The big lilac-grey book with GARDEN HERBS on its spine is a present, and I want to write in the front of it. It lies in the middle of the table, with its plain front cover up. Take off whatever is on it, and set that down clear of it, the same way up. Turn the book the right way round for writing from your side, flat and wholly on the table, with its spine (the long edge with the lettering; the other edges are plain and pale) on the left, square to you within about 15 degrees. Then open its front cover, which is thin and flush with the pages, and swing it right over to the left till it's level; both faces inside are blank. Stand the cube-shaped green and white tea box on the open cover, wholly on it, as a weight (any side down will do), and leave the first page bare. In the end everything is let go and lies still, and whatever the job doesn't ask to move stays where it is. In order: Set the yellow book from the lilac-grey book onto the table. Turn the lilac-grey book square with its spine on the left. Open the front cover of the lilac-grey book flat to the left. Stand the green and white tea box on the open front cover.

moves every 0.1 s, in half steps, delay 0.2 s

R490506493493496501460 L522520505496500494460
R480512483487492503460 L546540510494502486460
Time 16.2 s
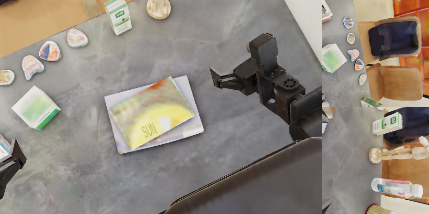C580 R541695322453559566583504556107e607652213 L416664265486559580598499519107e474658167

R475508483487492504460 L559548512491504482460
R473508482487492504460e527502536 L558550509491502482460
R472508484487490504460e532502543 L557550511490502484460
R480514486487490500460 L558550509491502482460e505500498
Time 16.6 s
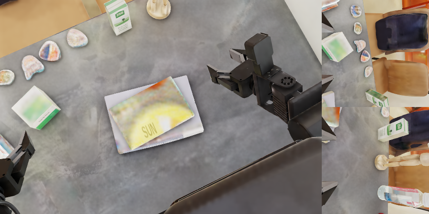C580 R536698318448563557580513559054e607654216 L426673267493564577598490518054e476658167

R478514482485492503462 L557548511491502482462e505500498
R473512482485490503475e506506532 L555550508490502484476
R475514483485490503491e510504537 L559548512493504483492
R479514485486490502500 L559548512491504482500
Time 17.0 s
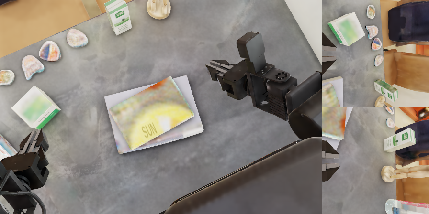C580 R532700314443567547576520562004e610654222 L436681269501569573596480518004e478658168

R478514482486492502500 L560548510491502482500
R475512483485492503500 L558544514493502483500
R473512482485492503500e500506531 L561548513491502482500e508502511
R475512483485492503500e502504535 L559548512491502482500e503502511
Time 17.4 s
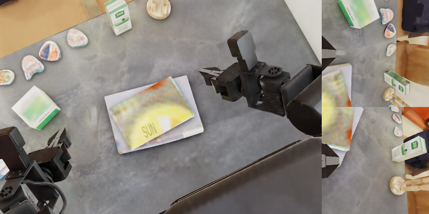C580 R527703310439571534571529565000e610656229 L449692271512572568593469517000e482659171

R482514486487492503500 L547544508492502485500
R488510492492494503500 L532528507494502490500
R488508492493494501500 L529522508496502491500
R489508490493496501500 L529520508497502492500
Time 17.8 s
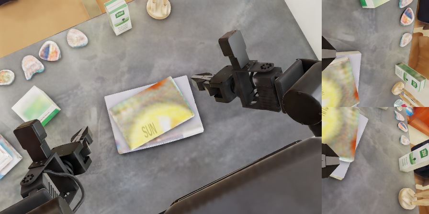C580 R523705307435572525566537565000e609657233 L458700273520575564590460518000e484660173

R488506492493496501500 L529520506497500492500
R489506490493496501500e510498521 L524516506496500494500e494500499
R489502495e514496521 L520514506498500495500e486500497
R499506497498498499500 L504514500496500498500
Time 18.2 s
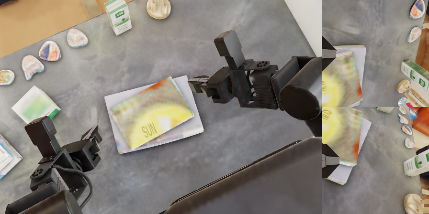C580 R521706305434573520565540565000e608657235 L463704274524575562588456518000e485660174

R496504495497498501500 L506512501497500496500
R497504496497498501500 L510508503
R496504495 L512506504
R497504496496498500500 L510506503499502497500e483500494
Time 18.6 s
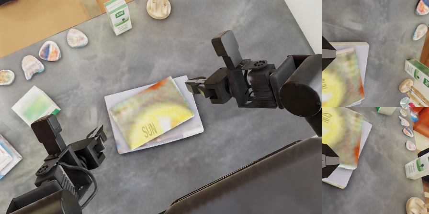C580 R520707305434573518564542565000e610657238 L465706274526575561587455519000e484660174

R497504496e511496517 L511508501e477500493
R496502498e514494516 L496508498
R502504501 L498504499
hold
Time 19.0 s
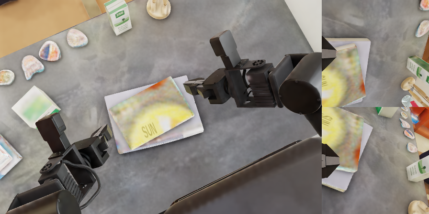C580 R519707304433573516563543565000e610657240 L467707275527575560587454518000e482660173

hold
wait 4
R502530505500496500500 L505530503499498497500
R503560511 L509560505499496497500
R505550507498496499500 L509550500
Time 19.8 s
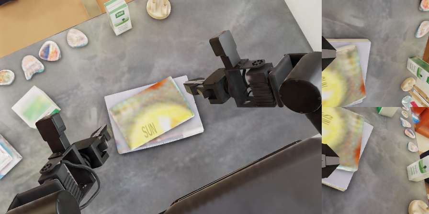C580 R519708304433573516562543565000e611656241 L467708275527575561587454519000e481660173

R497538496 L512540499e483498489
R492540498 L511542505e475498487
R484530487 L514534503
R474510485 L526512511
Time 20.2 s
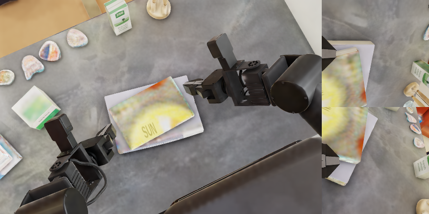C580 R519718306433573514561543566000e612656244 L469718277527574561586452520000e481660172

R469496486 L527496518
R471496487 L526494520e487500503
R476494486 L524492514e475498496
R478488482497496505500 L522488509503504495500
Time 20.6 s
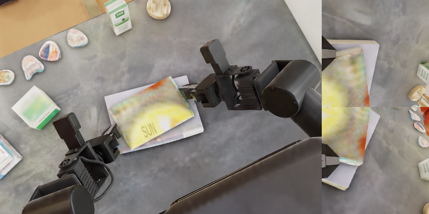C580 R516721304434574515562542566000e610657243 L471721278525576560586455522000e480660172

R479484480495496504500 L523484507503504495500
R479478480497496505500 L525476508503502495500
R477470484496498507500 L524468510504502493500e478498495
R480466483496498507500 L523464512505504491500e470496494
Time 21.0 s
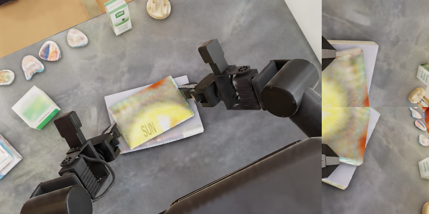C580 R516721305436575516563540566000e609657243 L471721278523577559587456523000e477659171

R476462481496496507500e504498502 L520464510505506496500
R478472482496496507500e503498504 L521472511505504496500
R479482485498496508500 L523480512505502494500
R480488483496496507500 L524486510505502494500
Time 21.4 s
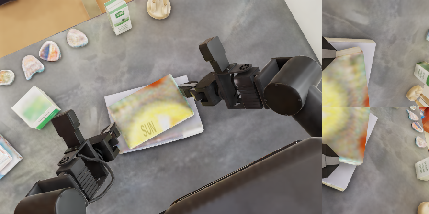C580 R516717305436575516564541566000e609657243 L471717278523577559587456523000e474659170

R480488481496496507500 L524486510504504493500e496500500
R479488480496496507500 L524488510504504493500e495500502
R479488480496496507500 L524488510505504494500
R478488482496496507500 L525488508505504494500
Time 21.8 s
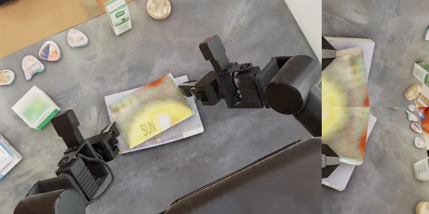C580 R516716305436575516564540566000e610657244 L471716278523577559587456523000e473659170

R479488480496496507500 L525488508504504493500
R479488480496496507500 L525488508504504493500
R479488480496496507500 L525488508504504493500
R479488480496496507500 L524488510504504493500
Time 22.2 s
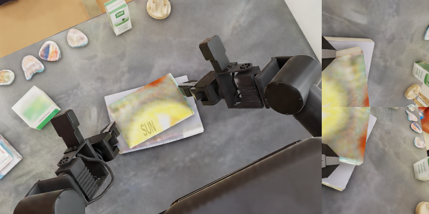C580 R516716305436575516564540566000e610657243 L471716278523577560587456523000e473659170

R495486479496502507500 L539486516504508493500
R512486477496506507500 L555486524504512493500
R531486475496512507500 L570484529504518493500
R540484475496514507500 L578484531504522493500e472504528
R547484474496516507500 L587484533504524493500e466504532
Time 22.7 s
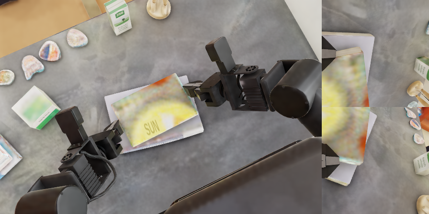C580 R520716305437575519567540563000e612656240 L474716280526577558588456520000e472659172

R549484474496516507500 L589484532504526493500
R530486477496510507500 L575482525504520493500
R530488477495512509500 L575484525504520493500
R540486478497516510500 L587486528504524493500e482504545
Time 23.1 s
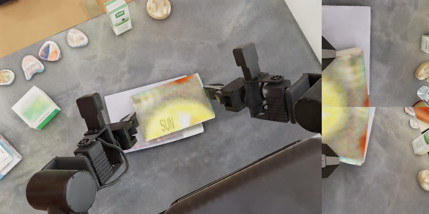C580 R534715303440575528574539554000e619652229 L485716285533577555589456508000e467660178

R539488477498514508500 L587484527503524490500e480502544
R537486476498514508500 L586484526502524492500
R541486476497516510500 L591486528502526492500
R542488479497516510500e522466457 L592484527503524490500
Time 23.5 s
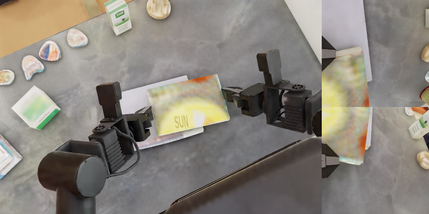C580 R546715302444575535580539545000e623647220 L495716289539577550590456498000e464660185

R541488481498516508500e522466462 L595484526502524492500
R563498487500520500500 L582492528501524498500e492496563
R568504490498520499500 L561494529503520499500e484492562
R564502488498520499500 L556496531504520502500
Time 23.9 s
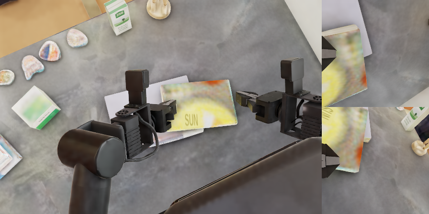C580 R555714299445573541583544534000e626641211 L512715293550575543586452483000e465661196

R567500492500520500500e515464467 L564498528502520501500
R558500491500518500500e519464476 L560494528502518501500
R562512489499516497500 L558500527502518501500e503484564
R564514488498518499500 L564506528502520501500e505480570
